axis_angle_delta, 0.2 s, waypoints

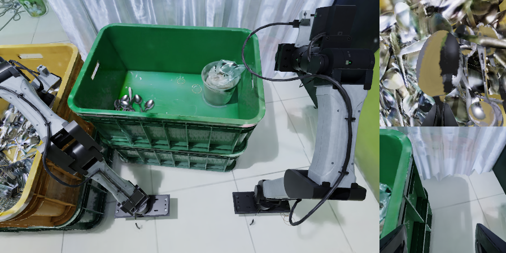R 330 -253 522, 78 -6 -62, -8 -100 0, 59. L 313 541 356, 35 24 -91, -32 -88 -35, 4. Camera -120 33 941, 48 0 -87, -3 -100 -2

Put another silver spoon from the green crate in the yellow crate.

right position: 0.0 0.0 0.0; rotation: 0.37 0.05 0.93 0.8; gripper: 6.0
left position: 1.2 0.3 -6.2; rotation: -0.14 0.85 0.52 7.4; gripper: 0.0
